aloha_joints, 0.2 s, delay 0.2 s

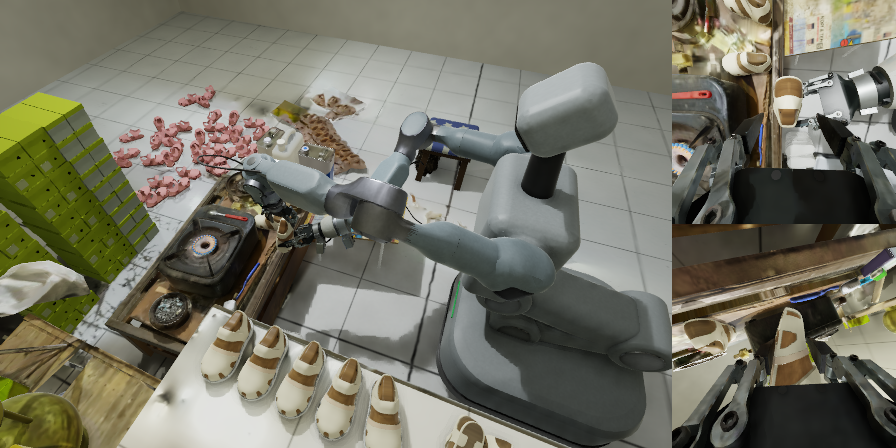R joints 17 75 -80 86 -67 -23 -40, 668 127 114, 84 39 -37, -28 90 33, 47. L joints -52 -78 114 -47 -70 17 70, 660 115 199, 4 -23 -97, -100 -8 -2, 73. Camera 220 738 1093, 24 -59 -77, -93 -37 0
[-0.911, -1.360, 1.995, -0.818, -1.215, 0.290, 1.225, 0.72, 0.300, 1.306, -1.400, 1.496, -1.162, -0.398, -0.701, 0.46]

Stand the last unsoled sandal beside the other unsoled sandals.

[-0.820, -1.365, 1.925, -0.781, -1.155, 0.306, 1.199, 0.72, 0.297, 1.306, -1.395, 1.496, -1.165, -0.396, -0.704, 0.03]
